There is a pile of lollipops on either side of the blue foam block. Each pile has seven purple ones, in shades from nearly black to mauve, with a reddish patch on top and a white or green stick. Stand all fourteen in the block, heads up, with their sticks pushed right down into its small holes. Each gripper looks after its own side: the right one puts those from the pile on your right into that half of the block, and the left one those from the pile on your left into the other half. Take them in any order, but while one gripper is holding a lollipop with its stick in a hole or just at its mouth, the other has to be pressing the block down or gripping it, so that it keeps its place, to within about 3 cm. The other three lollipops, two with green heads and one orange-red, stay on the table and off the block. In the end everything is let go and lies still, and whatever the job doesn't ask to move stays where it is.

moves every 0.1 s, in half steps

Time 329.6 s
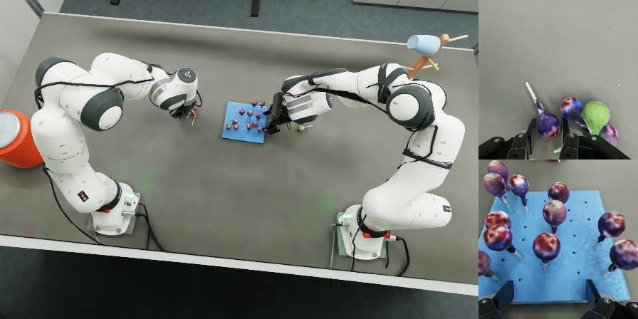C570 R527800406434574511516499599084e622667352 L431803417478597509576511564029e399651347

R504538496 L500504504498500502467
R504538496 L500506504498500502474
R504538496 L500506504498500502474
R504538496 L500506504498500502474
R504538496 L498504502
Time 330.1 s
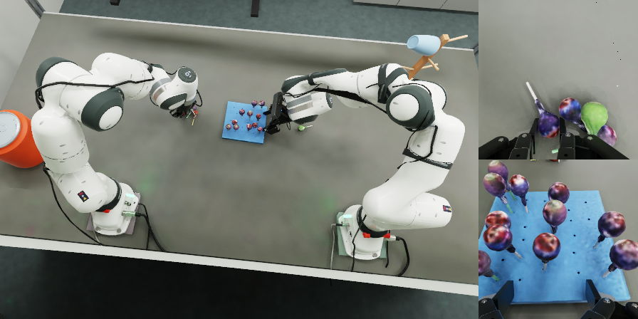C570 R527800406434574511516499599084e622667352 L431803417478597509576511564026e399651347

R504538496 L498504500
R504538496 L498504500
R504538496 L498504498
R504538496 L496504498
R504538496 L496504498
R504538496 L496504498
R504538496 L496504498
R504538496 L496504498
R504538496 L496504498
R504538496 L498504498
R504538496 L498506498
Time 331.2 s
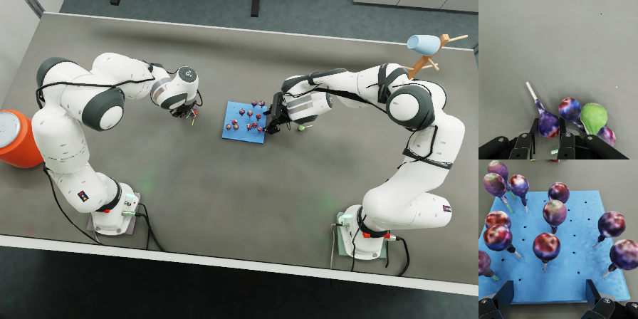C570 R527800406434574511516499599084e622667352 L431803418477597509576512564026e399651348

R504538496 L498506498
R504538496 L498506498
R504538496 L500486496
R504538496 L500466496
R504538496 L512438495494502497490
R504538496 L524412494491506491490
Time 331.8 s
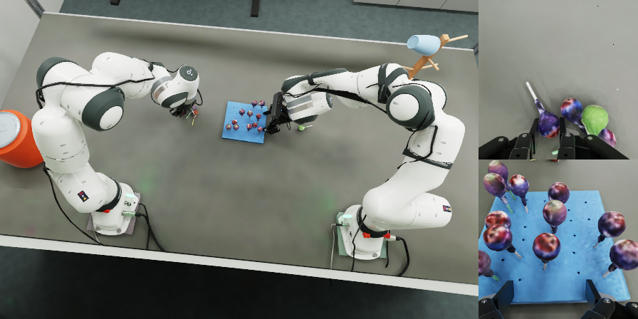C570 R527800406434574511516499599084e622667352 L431801418476597508576514564026e398651347

R504538496 L557392487475514474490
R504538496 L582382478460520460490
R504538496 L606386474449528445490
R504538496 L618392477444532435490
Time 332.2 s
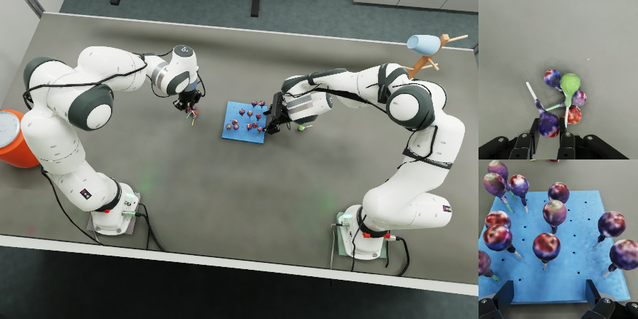C570 R527800406434574511516499599084e622667352 L442788415494599489583511555026e393648347

R504538496 L627410480445534429490
R504538496 L633422484447534427490
R504538496 L639446487451534422490
R504538496 L644464491450532420490
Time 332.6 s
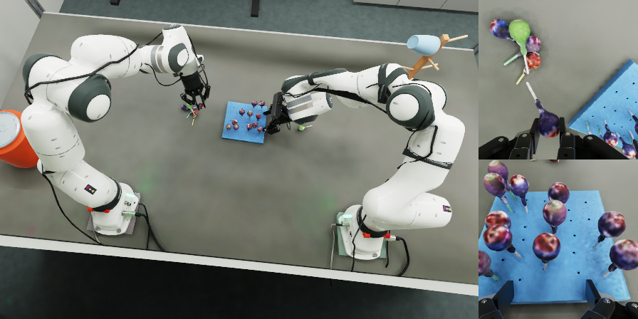C570 R527800406434574511516499599084e622667352 L460776411525588460591493540026e391651353

R504538496 L646480492452530418490
R504538496 L648488496454526414490
R504538496 L642496497460520417490
R504538496 L636500495464516421490
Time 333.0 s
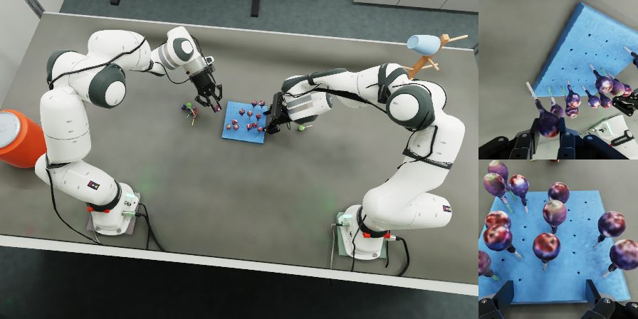C570 R527800406434574511516499599084e622667352 L478776408548561437588466534026e394664369

R504538496 L606512490477510444490
R504538496 L581518486487506463490
R504538496 L555512491496502478490
R504538496 L537498492501502486490
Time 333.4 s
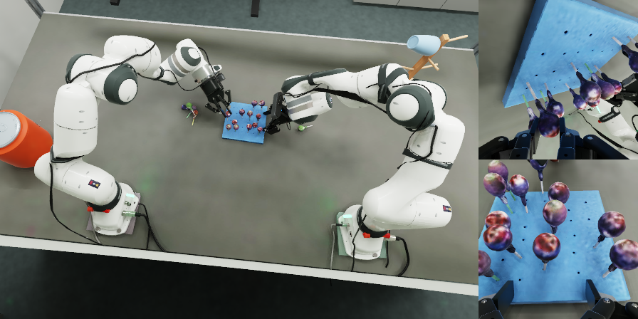C570 R527800406434574511516499599084e622667352 L488783405555546430583456535026e396677378

R504538496 L526484500503500490490
R504538496 L520478504503498492490
R504538496 L518476504503498492490
R504538496 L516478502503498492490
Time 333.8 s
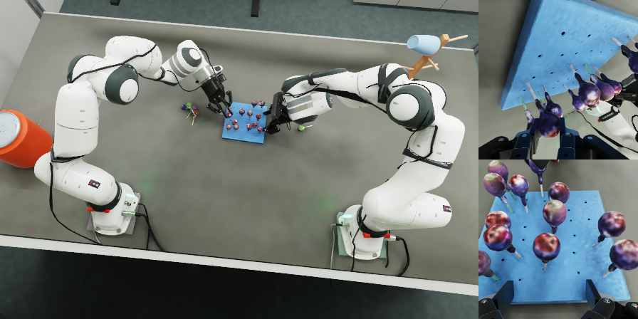C570 R527800406434574511516499599084e622667352 L489784405555546430582455535026e396678378

R504538496 L516478502503498492490
R504538496 L516478502503498492490
R504538496 L516478502503500492490
R504538496 L516480501503500492490
R504538496 L512482501503500494490
R504538496 L510484499
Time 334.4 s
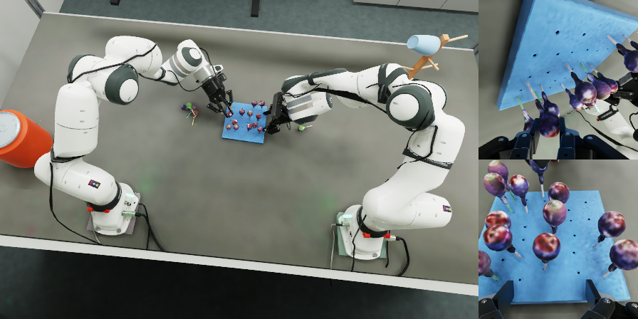C570 R527800406434574511516499599084e622667352 L490783405556545430581454535026e396678378

R504538496 L510484499
R504538496 L510484499
R504538496 L510484499
R504538496 L510484499
R504538496 L508486499
R504538496 L504488500
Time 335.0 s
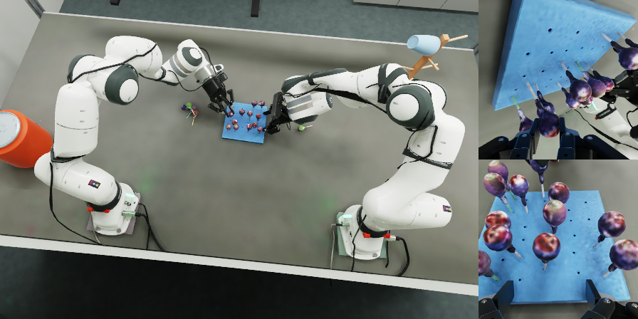C570 R527800406434574511516499599084e622667352 L491782406557544430580452535026e396678378

R504538496 L500492498
R504538496 L498494498
R504538496 L498494498
R504538496 L498494498
R504538496 L498494498
R504538496 L498496498
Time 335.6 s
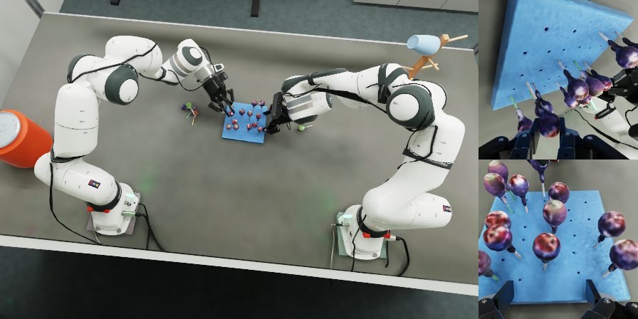C570 R527800406434574511516499599084e622667352 L492781406557544431580451534026e396678378

R504538496 L498498496
R504538496 L496500496
R504538496 L496502496
R504538496 L496502496
R504538496 L496502496
R504538496 L496504496
R504538496 L496506498
R504538496 L496508498
R504538496 L496510498
R504538496 L496510498
R504538496 L496512498
R504538496 L496514498
R504538496 L496516498
R504538496 L496518498
R504538496 L496520498
R504538496 L496522498
R504538496 L496524498
R504538496 L496524500
R504538496 L496526500
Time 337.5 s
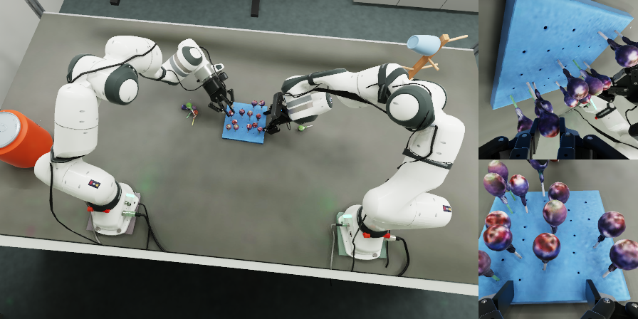C570 R527800406434574511516499599084e622667352 L492781406557544431580451534026e396677378

R504538496 L496526500
R504538496 L496528502
R504538496 L496528502
R504538496 L496530502
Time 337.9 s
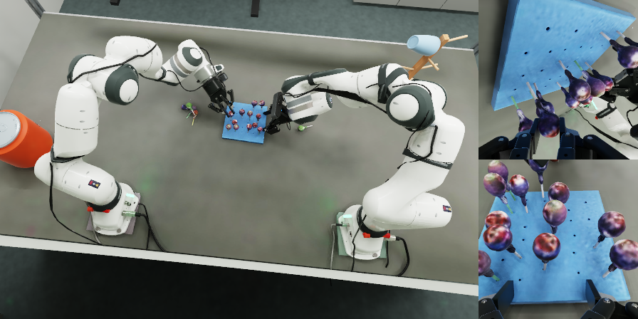C570 R527800406434574511516499599084e622667352 L491782405557544430580451534026e397678378

R504538496 L498528504
R504538496 L498526504
R504538496 L498524504
R504538496 L499522506
R504538496 L499522506
R504538496 L499522506
R504538496 L499522506
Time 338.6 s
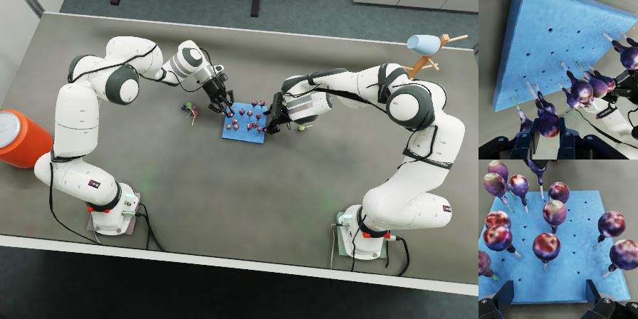C570 R527800406434574511516499599084e622667352 L491783405556544430580451534026e397678378

R504538496 L499522506
R504538496 L500520504
R504538496 L502516502
R504538496 L502508502
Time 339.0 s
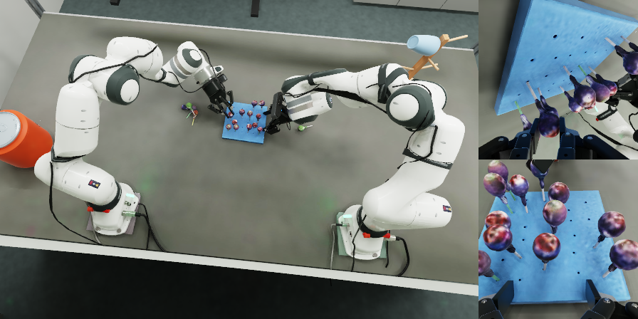C570 R527800406434574511516499599084e622667352 L491784405557544431580451535026e397679378

R504538496 L502508502
R504538496 L502508502
R504538496 L502508504504502498490
R504538496 L502508504506502495490
R504538496 L502508504506504495490
R504538496 L500506502506504495490
R504538496 L500498504506504495490
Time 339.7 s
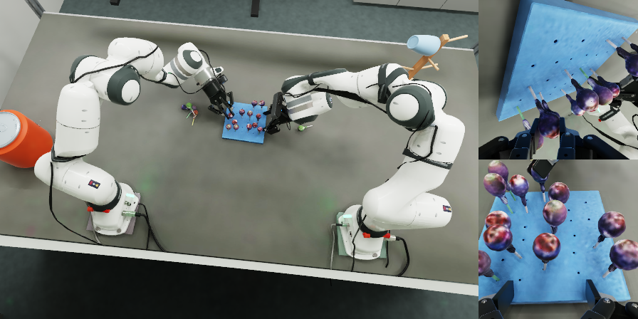C570 R527800406434574511516499599084e622667352 L491786405557545431580449532026e397680379

R504538496 L502494504504504496490
R504538496 L502492504
R504538496 L502492504
R504538496 L502492504
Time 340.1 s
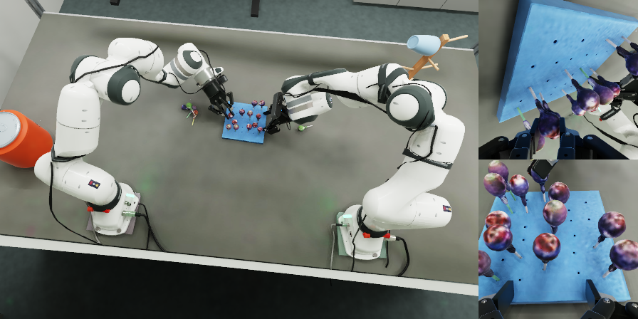C570 R527800406434574511516499599084e622667352 L491787405557545431579448531026e397680379

R504538496 L502492504
R504538496 L502492504
R504538496 L502492504
R504538496 L502492504
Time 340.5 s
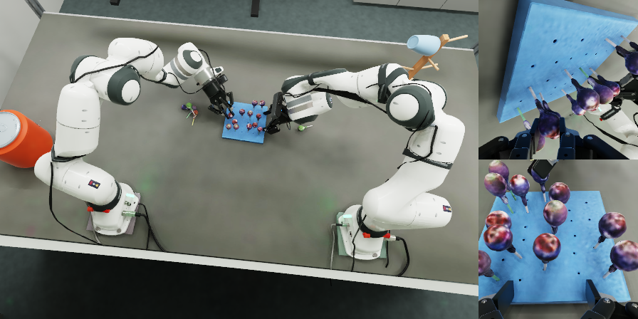C570 R527800406434574512516499599084e622667352 L491786406557545431579447531026e397680379

R503538494 L502492502
R503538494 L502494500
R503538494 L500494498
R503538494 L500496496
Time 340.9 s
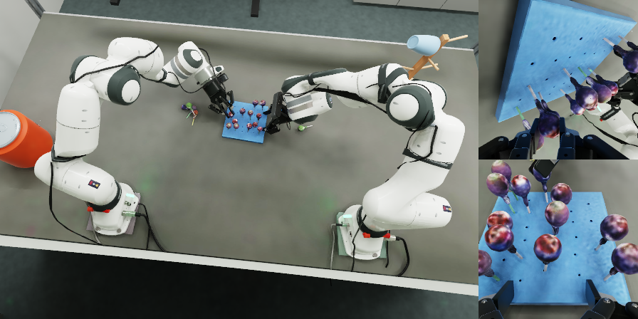C570 R527800406434574512516499599084e622667352 L491786406557545431579447530026e397680379

R503538494 L500496496
R503538494 L498496496
R503538494 L497496494
R503538494 L497498494
R503538494 L497498494
R503538494 L497498494
R503538494 L497498494
R503538494 L497498494
R503538494 L497498494
R503538494 L497498494
R503538494 L497498494
R503538494 L497498494
R503538494 L498498496
R503538494 L498498496
R503538494 L498498496
R503538494 L498504496494496505490
R503538494 L497508494489494511490
R503538494 L499512494489494511490
R503538494 L499516494491494509490
R503538494 L497520494495496507490
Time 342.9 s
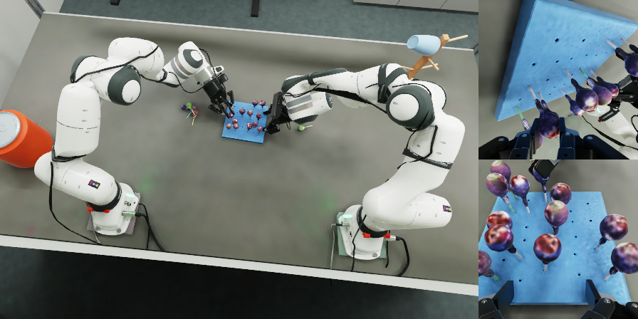C570 R527800406434574512516499599084e622667352 L491786406557545431580449532026e397680379

R503538494 L497522494494496505490
R503538494 L498518496496496504490
R503538494 L500516496496496504490
R505538493 L500512498496496504490
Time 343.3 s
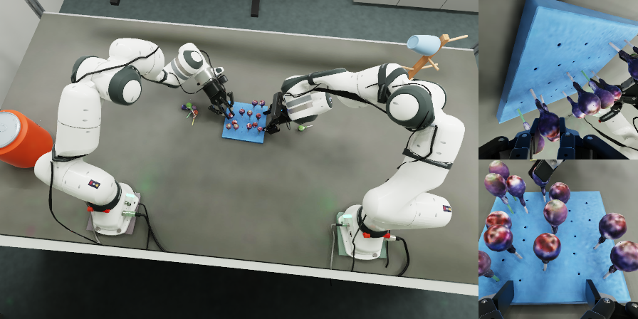C570 R527800406434574512516499599084e622668352 L491787406557545431580450533026e397681379

R505538493 L500512498496496504490
R505538493 L500510498
R505538493 L500510498
R505538493 L500510498
R505538493 L500510498
R505538493 L500506498496496504514
R505538493 L500504498498498504508
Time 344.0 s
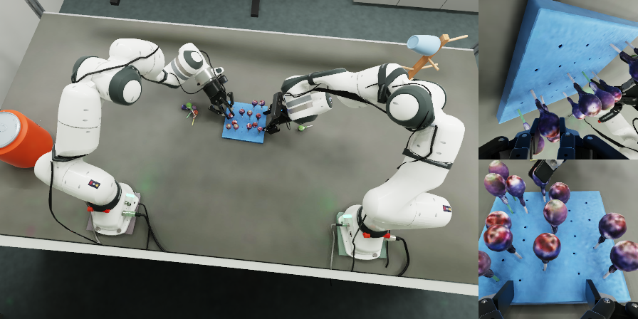C570 R527800406434574512516499599084e622668352 L491788406557545431580451534030e397681379

R505538493 L489490511498498502508
R505538493 L480478524
R505538493 L456460544508500497500
R505538493 L435446560517502492500
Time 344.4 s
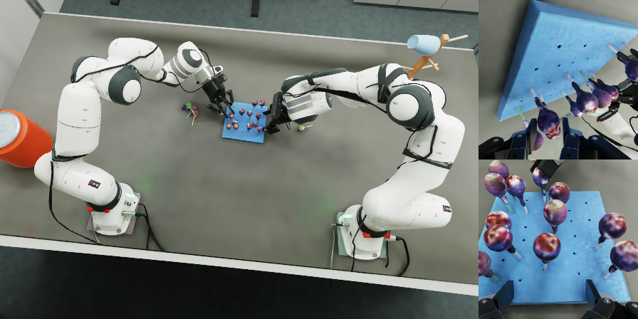C570 R527800406434574512516499599084e622668352 L490786408557544431580450534034e396680379

R505538493 L407448559543510482500
R505538493 L388452547564516472500
R505538493 L378460527579522466500
R505538493 L372470510587524466500
